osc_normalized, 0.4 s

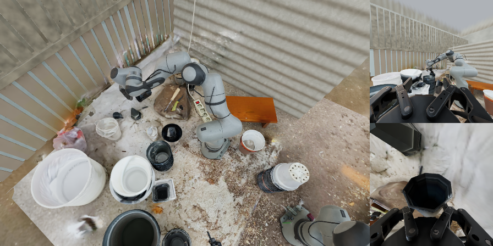R 92 -977 131, -41 -1 -91, -1 -100 1, 77. L 435 -70 426, -32 -94 10, -95 32 1, 88. Camera 416 -161 1224, -31 -34 -89, -74 67 0

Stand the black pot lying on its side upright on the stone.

[-0.001, 0.001, 0.070, 0.000, 0.000, 0.000, 0.17, 0.000, 0.000, 0.000, 0.000, 0.000, 0.000, -1.00]
